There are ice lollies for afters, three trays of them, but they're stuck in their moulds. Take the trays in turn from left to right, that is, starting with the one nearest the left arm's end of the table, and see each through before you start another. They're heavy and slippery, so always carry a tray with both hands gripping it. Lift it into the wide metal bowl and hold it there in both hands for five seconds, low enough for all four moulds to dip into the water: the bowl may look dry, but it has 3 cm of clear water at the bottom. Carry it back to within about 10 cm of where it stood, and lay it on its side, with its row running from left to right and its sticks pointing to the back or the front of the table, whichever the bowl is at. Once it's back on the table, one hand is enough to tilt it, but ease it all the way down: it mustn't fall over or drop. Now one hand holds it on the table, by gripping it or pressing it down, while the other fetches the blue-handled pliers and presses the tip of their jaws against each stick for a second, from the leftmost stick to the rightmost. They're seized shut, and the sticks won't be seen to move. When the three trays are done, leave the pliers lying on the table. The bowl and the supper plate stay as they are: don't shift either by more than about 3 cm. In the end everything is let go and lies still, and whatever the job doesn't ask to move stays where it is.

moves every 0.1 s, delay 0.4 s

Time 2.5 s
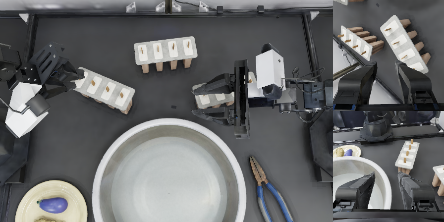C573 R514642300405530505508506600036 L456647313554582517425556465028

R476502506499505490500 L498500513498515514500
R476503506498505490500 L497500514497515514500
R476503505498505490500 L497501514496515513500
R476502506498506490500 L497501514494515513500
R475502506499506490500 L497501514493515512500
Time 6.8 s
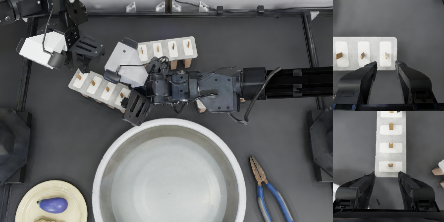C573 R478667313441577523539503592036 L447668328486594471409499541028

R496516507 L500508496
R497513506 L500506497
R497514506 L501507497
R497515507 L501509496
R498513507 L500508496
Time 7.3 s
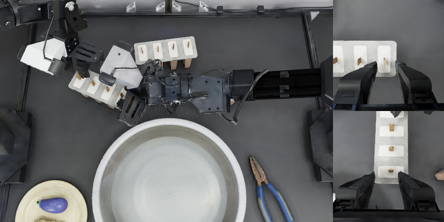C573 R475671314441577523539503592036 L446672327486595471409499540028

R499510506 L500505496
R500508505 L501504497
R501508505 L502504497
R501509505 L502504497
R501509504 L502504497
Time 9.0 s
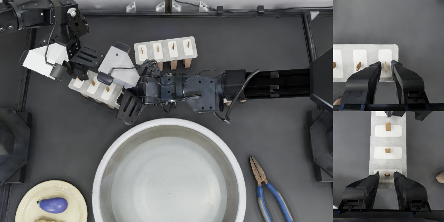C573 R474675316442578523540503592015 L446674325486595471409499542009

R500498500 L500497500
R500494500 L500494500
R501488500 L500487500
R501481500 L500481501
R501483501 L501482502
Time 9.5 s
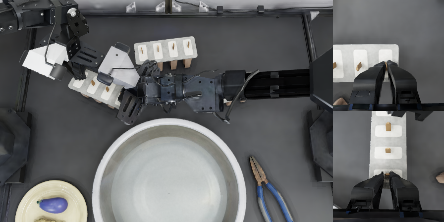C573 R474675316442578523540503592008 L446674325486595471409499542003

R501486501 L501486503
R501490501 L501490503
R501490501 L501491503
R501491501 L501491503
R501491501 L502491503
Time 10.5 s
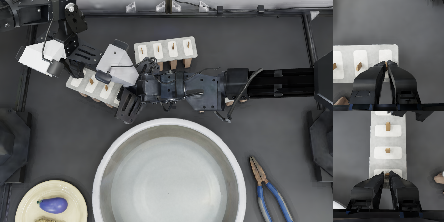C573 R474671315442578523539502592008 L446670325485594470409499542003

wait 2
R500492500 L501492501
R500484499 L500485500
R503469496 L503469496
R505457492 L506458493
R512449481500498500492 L513451481
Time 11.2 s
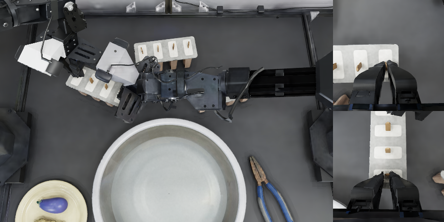C573 R474670316442578524539502592008 L446669325486594470409499542003

R518448471 L518450471499499500498
R522460466499496500492 L521462465499497500498
R522473466500494500492 L522474463499496500498
R523482468500493500492 L522484464499495500498
R516490477500495500492 L515491475
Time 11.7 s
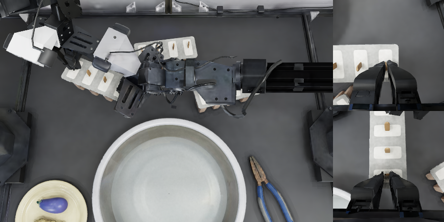C573 R477655313442578523540502592008 L449654322486595471409499541003

R517495476500494500492 L516495474499497500498
R519497474501492500492 L519498470499495500498
R523498468501490500492 L522498463499493500498
R517499476501493500492 L516500473499496500498
R517501476501492500492 L516501472499496500498
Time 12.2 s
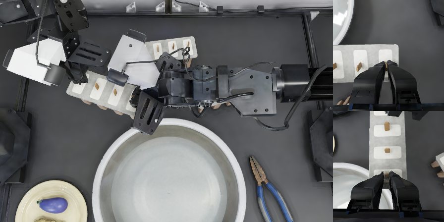C573 R485644302441578519534503594008 L457643309488595470406499534003

R519502474501491500492 L519502469499494501498
R523503468500489500492 L523503462499492501498
R517504475500492499492 L517504472498495501498
R517506476500492499492 L517506472498496501498
R519506473501491499492 L520507469499494501498
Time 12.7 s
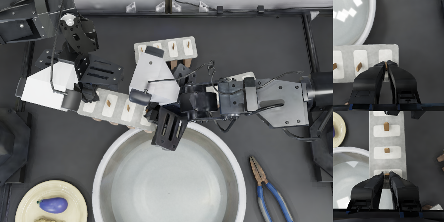C573 R493642293439578514525503597008 L464642297492595470403500525003

R523508467501490499492 L523508461499493501498
R516506474501492500492 L517507470498496501498
R516511475501492499492 L517511472498497501498
R519515473501492499492 L519515469499496501498
R522517467501491499492 L523518462499494502498
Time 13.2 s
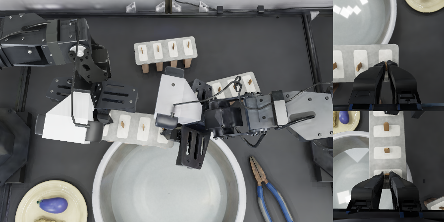C573 R501642284437578507514503599008 L472641285496595469401500513003

R516514474501493500492 L516514471499497502498
R514521477501495499492 L514520475498498501498
R514528477501495499492 L515528475499498501498
R517535472501494499492 L518534470499497501498
R512528478501495499492 L512527477
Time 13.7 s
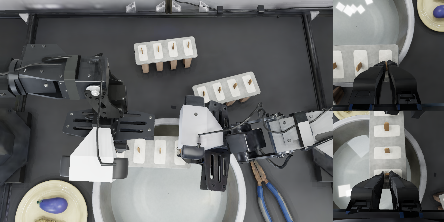C573 R509645274437578501505503600008 L479645272499595469400500505003

R509530484501496499492 L508530484
R506533488501497499492 L506533489
R506536487501497499492 L505536488
R504532488501497499492 L503533489
R503528490502497499492 L502528492
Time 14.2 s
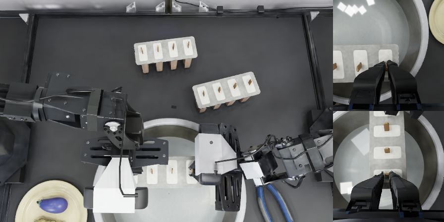C573 R514653266437577498502504600008 L485653264500595469400500502003

R501525493502497499492 L501525494
R501523494502497499492 L500522495
R501521495502497499492 L500520495
R501519494502497499492 L499518495
R501515495501497499492 L499515496
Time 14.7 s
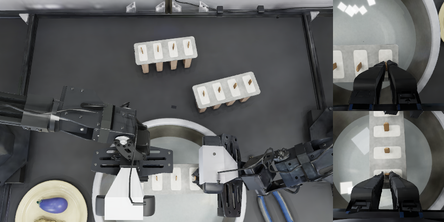C573 R516663264437577498502504600008 L487662261500595469400500501003

R500515494501497499492 L499514496
R500516495501497499492 L499515496
R500517496502497498492 L499517496
R501514496502497498492 L499514496
R501512496502497499492 L500511496
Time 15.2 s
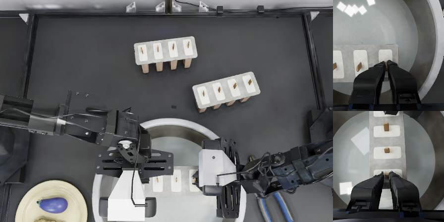C573 R517667263436577498502504600008 L487666261500595469400500501003

R501510496501497499492 L499509496
R501510496501497499492 L499509497
R500509496 L499508497
R501509495502497499492 L499508497
R501508497 L500506498
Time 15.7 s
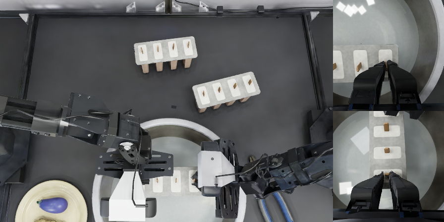C573 R516669263436577498502504600008 L487669261499595469400500502003

R501505498 L500503498
R501503498 L500502499
R501502499
R501502499
hold
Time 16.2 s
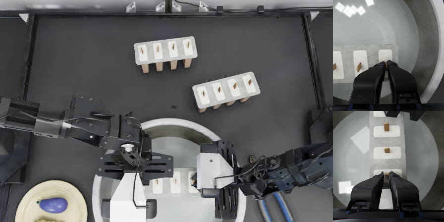C573 R516671263437577498501503600008 L487670260499595468400499502003

hold
hold
hold
hold
hold
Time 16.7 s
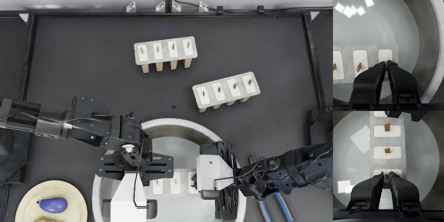C573 R516671263437578498500502600008 L487671260499595468400499502003

hold
hold
hold
hold
hold
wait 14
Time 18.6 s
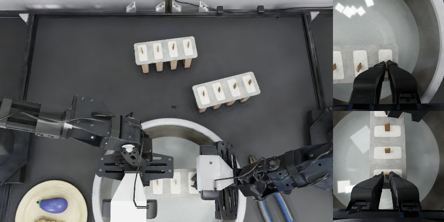C573 R516671263437578498500502600008 L487671260499595468400499502003

hold
hold
hold
hold
hold
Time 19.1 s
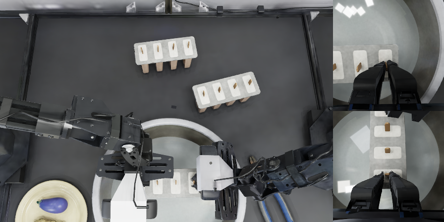C573 R516671262437578498500502600008 L487671260499595468400499502003

hold
hold
hold
hold
hold
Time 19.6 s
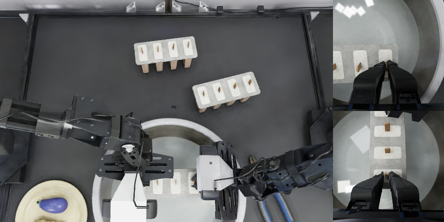C573 R516671262437578498500502600008 L487671260499595468400499502003

hold
hold
hold
hold
hold
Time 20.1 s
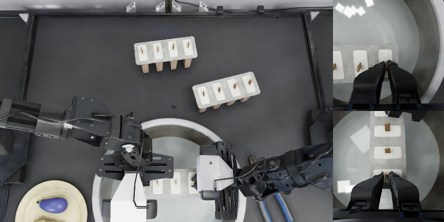C573 R516671262437578498500502600008 L487671260499595468400499502003

hold
hold
hold
hold
hold
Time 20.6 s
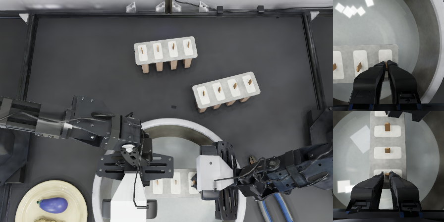C573 R516671262437578498500502600008 L487671260499595468400499502003

R500491500 L499491500
R500484500 L499482500
R498466503 L497463503
R495450506 L495448506
R488441516 L488439516
R483439525 L483437525
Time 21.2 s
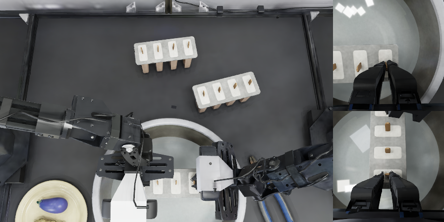C573 R516671262438578498499502600008 L487670260498595468400499502003

R479450531498502501492 L479449530
R478462533497503501492 L479461533
R478471533497503501492 L479470533
R484481524498503501492 L484480523
R482487525498502501492 L483487525
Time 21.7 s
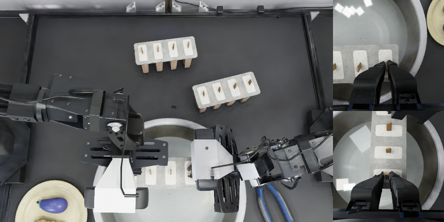C573 R513652268438578498497500600008 L483651265497595468400498503003

R478491530 L479490529
R474491538498502501492 L475491536
R481492529499503501492 L481492527
R481495528499503501492 L482494526
R479495531 L479496528
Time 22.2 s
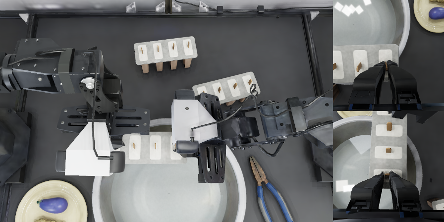C573 R505643279438578498497501600008 L476642276497595468400498503003

R475496538 L475497535
R482495531 L482497527
R482496530 L482497526
R479496532 L480498528
R475496538 L476498534
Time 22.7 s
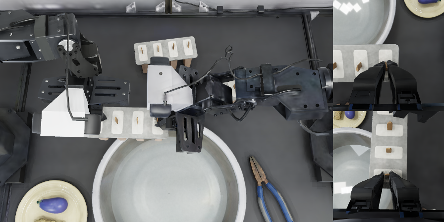C573 R496642291438578498498501600008 L467641289497595468400498503003

R482496529 L482498525
R482498529 L482500525
R480499531 L480503527
R476500538 L477504533
R483498530 L483503525
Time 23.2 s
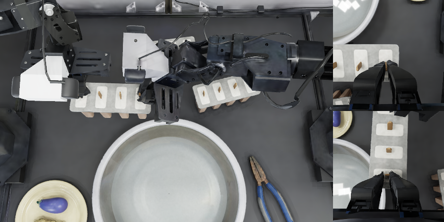C573 R488642304438578498498501600008 L458641302498595468400499503003

R483502528 L483507523
R481505530 L481511524
R478508535 L478514530
R485504528 L485511522
R487510526 L487517520
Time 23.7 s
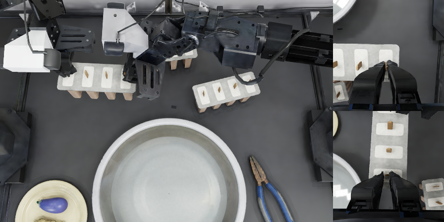C573 R479645315438579498499501600008 L450642314498595468400499503003

R486515526 L486525520
R484522530 L483531524
R489513524 L488523517
R491516519 L491527513
R493520517 L492532510
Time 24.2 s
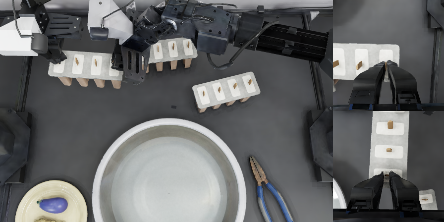C573 R472651325438579498498501600008 L443648324499595469400500503003

R493523518 L491535511
R495514515 L493527508
R497510513 L495523505
R498508510 L497521503
R499508509 L497520502
